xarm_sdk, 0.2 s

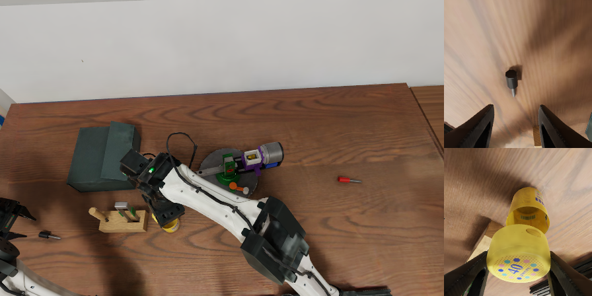R 253 150 116, -9 21 -97, -85 -53 -4, 53. L 248 540 77, -6 -24 -97, 96 -29 1, 43. Camera 55 -3 819, 48 -3 -88, -6 -100 -1
right.set_servo_cartesian([252.7, 149.8, 115.7, -177.7, 13.0, -57.8])
right.set_gripper_position(498)
left.set_servo_cartesian([248.5, 539.6, 77.3, 179.2, 14.1, 73.2])
left.set_gripper_position(403)

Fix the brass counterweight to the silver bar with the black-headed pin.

right.set_servo_cartesian([252.5, 149.8, 115.5, -177.8, 13.0, -57.7])
right.set_gripper_position(404)
left.set_servo_cartesian([244.0, 542.8, 72.1, 179.8, 14.7, 74.1])
left.set_gripper_position(393)
